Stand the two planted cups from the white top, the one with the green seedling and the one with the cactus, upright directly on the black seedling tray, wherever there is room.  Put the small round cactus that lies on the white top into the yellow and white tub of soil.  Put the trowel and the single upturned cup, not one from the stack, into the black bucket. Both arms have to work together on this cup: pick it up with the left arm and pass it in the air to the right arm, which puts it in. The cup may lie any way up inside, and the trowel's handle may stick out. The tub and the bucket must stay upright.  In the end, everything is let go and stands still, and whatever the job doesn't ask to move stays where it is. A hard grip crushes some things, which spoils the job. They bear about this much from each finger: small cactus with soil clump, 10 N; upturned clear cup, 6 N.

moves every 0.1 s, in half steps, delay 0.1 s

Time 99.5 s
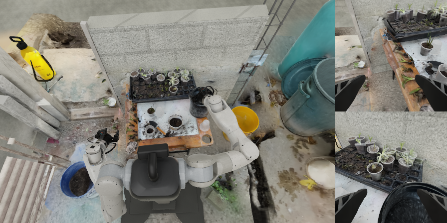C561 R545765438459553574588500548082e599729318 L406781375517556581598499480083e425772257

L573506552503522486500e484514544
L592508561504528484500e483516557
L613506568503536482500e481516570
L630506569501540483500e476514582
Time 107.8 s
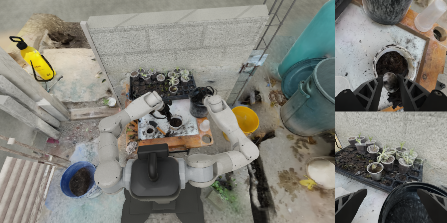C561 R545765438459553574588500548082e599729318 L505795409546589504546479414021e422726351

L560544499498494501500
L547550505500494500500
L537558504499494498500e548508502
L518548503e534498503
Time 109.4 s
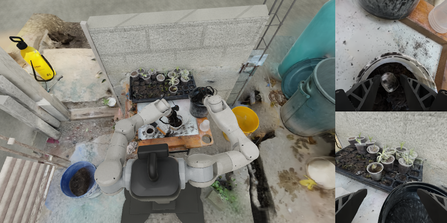C561 R545765438459553574588500548082e599729318 L517816409546589505550478416033e437732351

L495434503502500499540
L496424498502502499540e467450515
L499430498501502497535e473448514
L493444500503502501516
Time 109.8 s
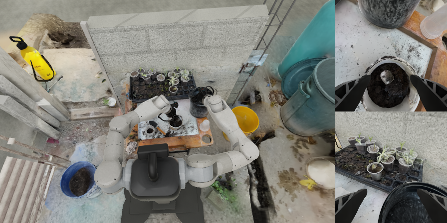C561 R545765438459553574588500548082e599729318 L515801409547588505550478416076e431726353

L495474496501502502506
L503488498
L503498498
hold
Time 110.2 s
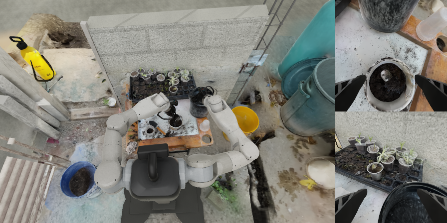C561 R545765438459553574588500548082e599729318 L514798409546589505550479416082e428722353

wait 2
L479498503503496498500
L457496509509494495500
L441494510512492493500
L440490505514492492500e423488483
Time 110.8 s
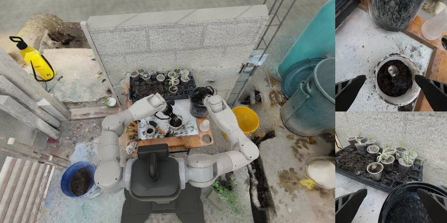C561 R545765438459553574588500548082e599729318 L506797412547587512553483417082e420722352

L439490506513492490500e425482480
L463494504507496496500
L464494503507496496500
L449490507512494493500
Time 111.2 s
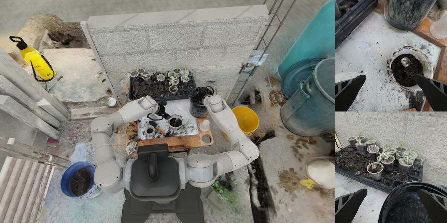C561 R545765438459553574588500548082e599729318 L496796413551583521556486418082e407721348

L428492515515490494500
L463496501507494496500
L464494503507496496500
L447490508512494493500
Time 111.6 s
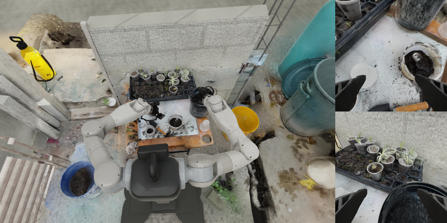C561 R545765438459553574588500548082e599729318 L485794415553579530560491420082e397721342

L427492513514490492500
L463496501509494495500
L463502504507494496500
L449504507512494493500
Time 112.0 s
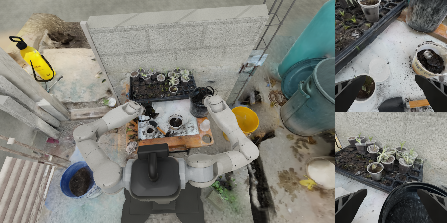C561 R545765438459553574588500548082e599729318 L474793418554574539564494423082e389721336

L427508513514490492500
L462508502507494496500
L470526501505496497500
L470540504507496496500
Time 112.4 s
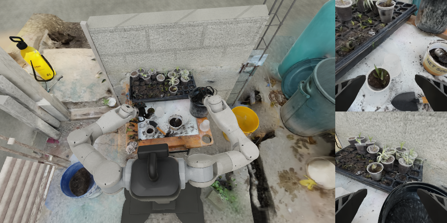C561 R545765438459553574588500548082e599729318 L464794420555568548567498426082e384723330

L457552502505494497500
L470534504505496497500
L478530502
L487528501
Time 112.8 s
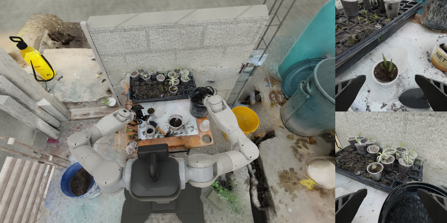C561 R545765438459553574588500548082e599729318 L457802421555566552569499428082e383726328

L491526501502498499500
L496520500
L496518500
L496514500
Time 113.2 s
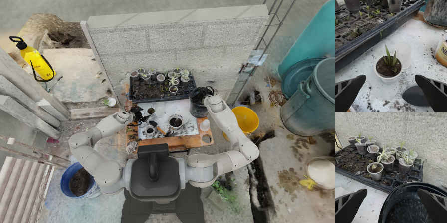C561 R545765438459553574588500548082e599729318 L456807421555565553570499429082e383727328

L496512500
L497512499
L497510499
L497512499502498499500
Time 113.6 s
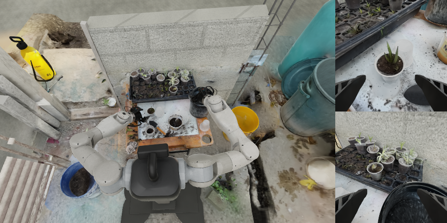C561 R545765438459553574588500548082e599729318 L455809421555565553570499429082e384728328

L497508499
L501506497
hold
hold
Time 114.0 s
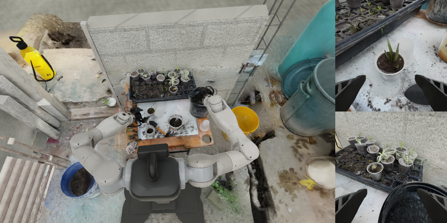C561 R545765438459553574588500548082e599729318 L455810421554564554571500429082e385729329

hold
L511512510
L519524521
L526536529
L528542535
L528540532
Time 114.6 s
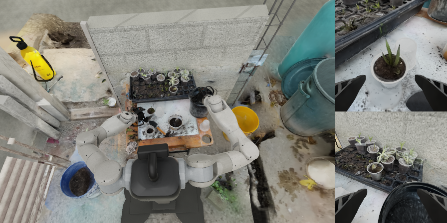C561 R545765438459553574588500548082e599729318 L461816427555564554570500429082e391733333

L520536530
L507520516
L501510509
L502508508
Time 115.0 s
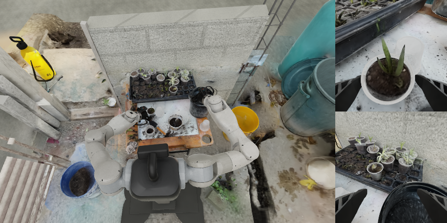C561 R545765438459553574588500548082e599729318 L464821431554564554571500429082e398736337

L505506504498502501467
L500504500498502501467
L497500502500500500481
L498500501500500500487
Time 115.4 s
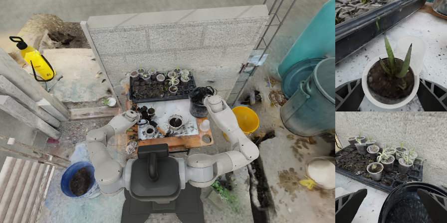C561 R545765438459553574588500548082e599729318 L465822431555565553570500429062e398736338

L500500500500500500487
L500500500500500500487
L500484500
L500470500
L502456503
L504450502
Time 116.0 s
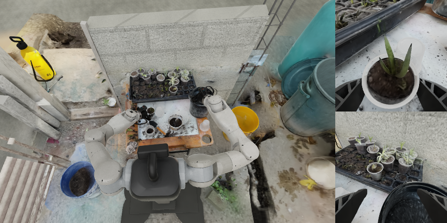C561 R545765438459553574588500548082e599729318 L464818431554565553570500429062e397735337

L504468502
L504486502
hold
hold
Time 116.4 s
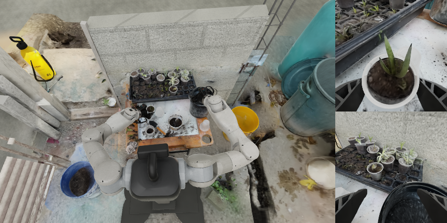C561 R545765438459553574588500548082e599729318 L465814431555565553570500428062e395732337

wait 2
L495476515500492500490
L487456529500484500490
L483424550503476498490
L478412557502470499490
L477414563502468499490
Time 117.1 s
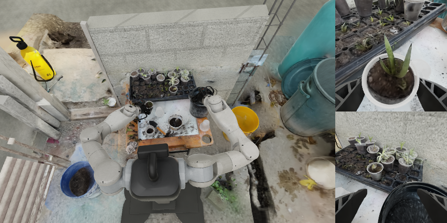C561 R545765438459553574588500548082e599729318 L460801439544565562582500442062e395730338

L476424565502466499490
L476454565502464499490
L473472567502464499490
L481492539500480500490
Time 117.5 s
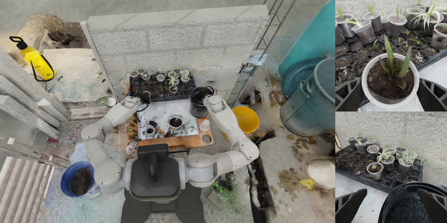C561 R545765438459553574588500548082e599729318 L455791453527564571594499465062e399728342

L478506541500478500490
L471518557500468500490
L483512538500478500490
L482528520500488500490
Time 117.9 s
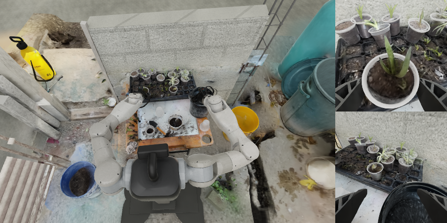C561 R545765438459553574588500548082e599729318 L452792461515565575598499480062e408730346

L486544520500488500490
L494542510500494500490
L493522504e512518497
L492512502
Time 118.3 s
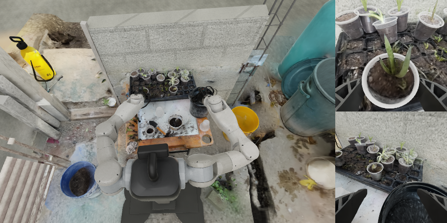C561 R545765438459553574588500548082e599729318 L450799464512564576599500484062e413733347

L500510500
L503504501500500500521
L498500501500498500521
L500500500500500500514
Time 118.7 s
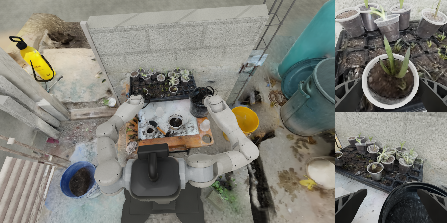C561 R545765438459553574588500548082e599729318 L450800464512564576599499485080e414734346

hold
hold
hold
hold
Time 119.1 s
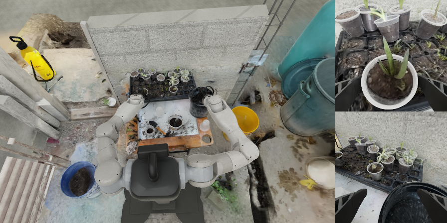C561 R545765438459553574588500548082e599729318 L450800464512564576599499485081e412734346

L497484488
L496468474
L500446461
L505432450
L506436455
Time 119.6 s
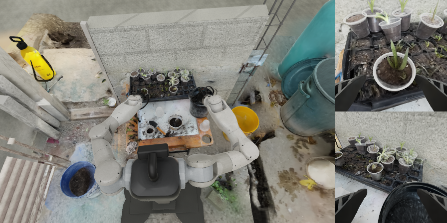C561 R545765438459553574588500548082e599729318 L447792456511565575599500486081e403733342

L508448463
L507472480
L507486496
L504496500
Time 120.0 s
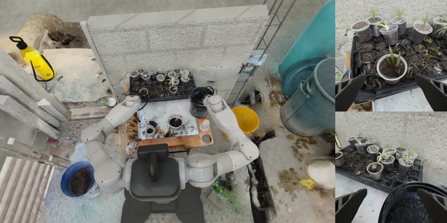C561 R545765438459553574588500548082e599729318 L448785451512564576599499485081e397731339

L503496501
L503496501
L503496501
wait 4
L542528473490510503500e512508504
L626588406470532508500e533522513
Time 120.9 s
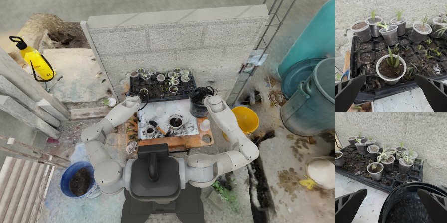C561 R545765438459553574588500548082e599729318 L450786450513566574599500483081e399732340

L683628347456550512500e549534515
L645604360465544512500e541530510
L558542437487518505500e518512503
L506508490
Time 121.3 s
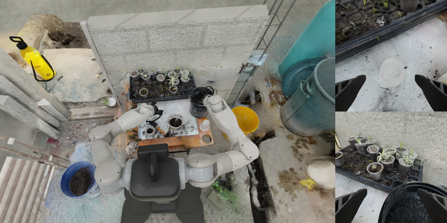C561 R545765438459553574588500548082e599729318 L478805426525582552590500457081e405736342

L496502500
hold
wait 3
L504520511498500501491
L512540523497502499491
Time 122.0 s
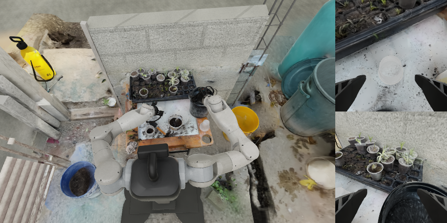C561 R545765438459553574588500548082e599729318 L478806426525582552590500457080e406736342

L506530518500500500494
L498528515
L506530518
L505532516
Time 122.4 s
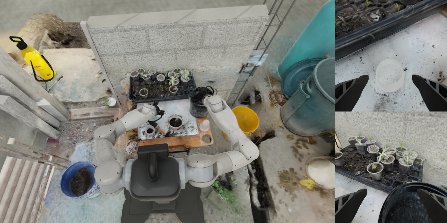C561 R545765438459553574588500548082e599729318 L480812430525582552590499457072e411737344

L500520512
L501516509
L503516510
L504516507
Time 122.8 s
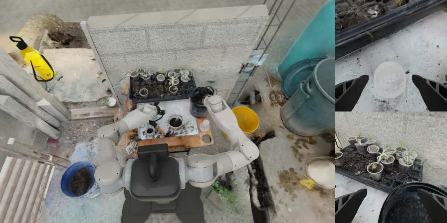C561 R545765438459553574588500548082e599729318 L481816433525582552590500457072e414738345

L501514506
L500512504
L500512504
L501510506
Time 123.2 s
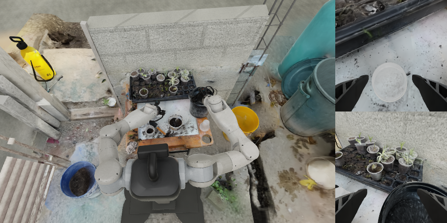C561 R545765438459553574588500548082e599729318 L481818434525582552590500457072e417739345

L503512505
L500508504
L500506500498500501481
L499502498498500501481
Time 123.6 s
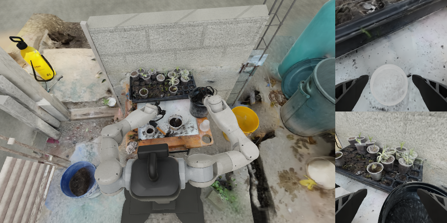C561 R545765438459553574588500548082e599729318 L482819435525582551590500457063e419739346

L500500500500500500490
hold
hold
hold
L500500500500500500507
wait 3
L500474500
L500446500
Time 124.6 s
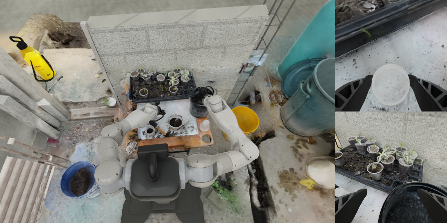C561 R545765438459553574588500548082e599729318 L481818434524583551590500457056e417738345

L514422501511512491500
L525420495520522486500
L523436488521524485500
L530448487520526483500
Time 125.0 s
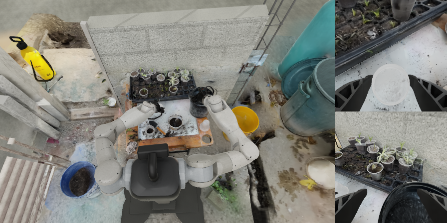C561 R545765438459553574588500548082e599729318 L484803434537574557585498447056e408735344

L527458486521526485500
L526456489521526485500
L530448484521526485500
L533438485521524485500
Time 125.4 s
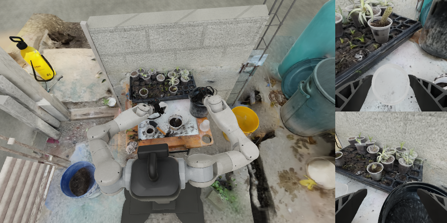C561 R545765438459553574588500548082e599729318 L490793432556559558573499431056e401732341

L538438482511516491500
L538440482503506498500
L527458491
L511486496
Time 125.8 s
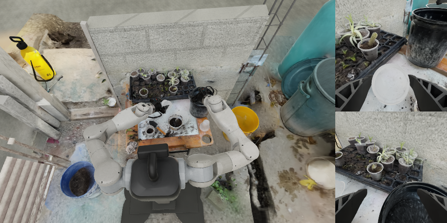C561 R545765438459553574588500548082e599729318 L497782429563553557567500426056e399730341

hold
hold
R488504496504492495500e502498499
R451518480513478483500e502496499
R408532455523462472500e503492498
